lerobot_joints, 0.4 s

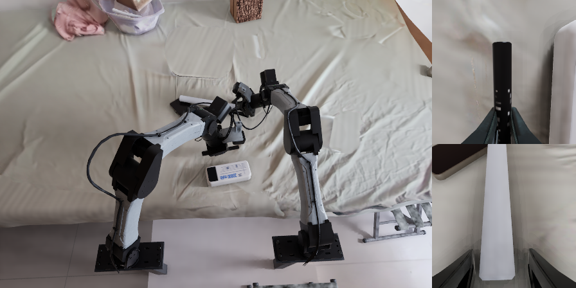R joints 6 153 123 -33 -52 -56, 563 -89 13, 20 81 -54, 97 -24 0, 48. L joints -38 122 94 -48 10 42, 343 -29 49, 8 -29 -95, -99 -15 -3, 13. Camera -116 -9 889, 50 0 -87, -4 -100 -3
{"right_j1.pos": 5.7, "right_j2.pos": 153.0, "right_j3.pos": 123.3, "right_j4.pos": -32.8, "right_j5.pos": -52.2, "right_j6.pos": -56.3, "right_grip.pos": 48, "left_j1.pos": -38.2, "left_j2.pos": 121.6, "left_j3.pos": 93.8, "left_j4.pos": -48.0, "left_j5.pos": 10.5, "left_j6.pos": 42.3, "left_grip.pos": 13}

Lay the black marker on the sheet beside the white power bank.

{"right_j1.pos": 4.9, "right_j2.pos": 142.6, "right_j3.pos": 118.3, "right_j4.pos": -34.9, "right_j5.pos": -50.9, "right_j6.pos": -55.2, "right_grip.pos": 49, "left_j1.pos": -38.3, "left_j2.pos": 121.0, "left_j3.pos": 93.7, "left_j4.pos": -47.3, "left_j5.pos": 9.9, "left_j6.pos": 41.9, "left_grip.pos": 0}
